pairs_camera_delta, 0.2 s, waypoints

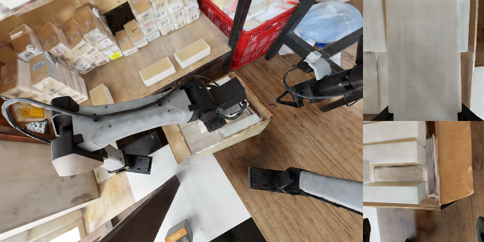R 389 -91 419, -19 6 98, 92 -35 20, 98. L 131 -7 478, 38 15 91, 41 86 -31, 40. Camera 567, -15 -30 -94

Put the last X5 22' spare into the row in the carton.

R: position x=-3 y=+5 z=+1 rotation rx=-1.3 ry=-0.9 rz=+0.1 grip=+1 | L: position x=+7 y=-2 z=-4 rotation rx=-0.5 ry=+2.0 rz=-0.8 grip=-25
